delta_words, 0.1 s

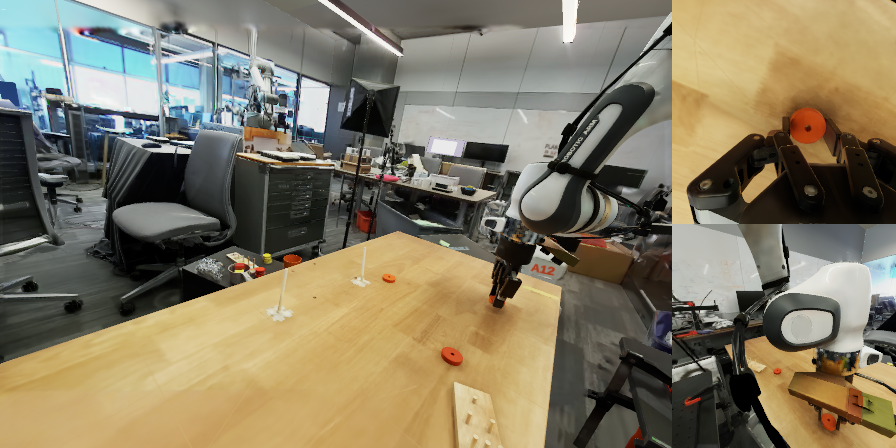R 459 337 606, -1 100 1, -32 1 -95, 36. Camera 359, 4 30 95, 99 -13 0

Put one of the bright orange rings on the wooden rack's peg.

R left 14 up 56 near 35 tipright 1 close 36
